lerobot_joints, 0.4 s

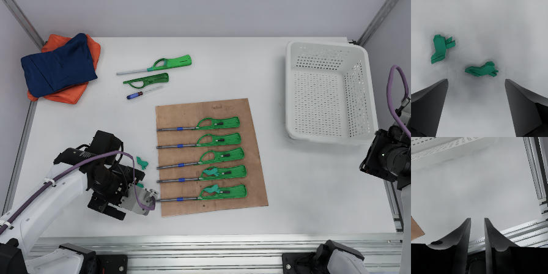R joints -22 65 62 -57 1 0, 226 -400 185, 45 -20 -87, -40 -92 0, 20. L joints -17 78 44 -56 14 97, 197 249 43, -9 -23 -97, -92 39 -1, 73. Camera 10 10 870, 39 -2 -92, -1 -100 1
{"right_j1.pos": -22.3, "right_j2.pos": 64.7, "right_j3.pos": 61.8, "right_j4.pos": -57.5, "right_j5.pos": 0.6, "right_j6.pos": 0.3, "right_grip.pos": 22, "left_j1.pos": -16.7, "left_j2.pos": 78.3, "left_j3.pos": 43.9, "left_j4.pos": -56.1, "left_j5.pos": 13.6, "left_j6.pos": 96.8, "left_grip.pos": 82}

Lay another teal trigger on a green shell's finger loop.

{"right_j1.pos": -22.3, "right_j2.pos": 64.7, "right_j3.pos": 61.8, "right_j4.pos": -57.5, "right_j5.pos": 0.6, "right_j6.pos": 0.3, "right_grip.pos": 21, "left_j1.pos": -17.0, "left_j2.pos": 79.6, "left_j3.pos": 41.2, "left_j4.pos": -53.4, "left_j5.pos": 13.0, "left_j6.pos": 97.0, "left_grip.pos": 82}
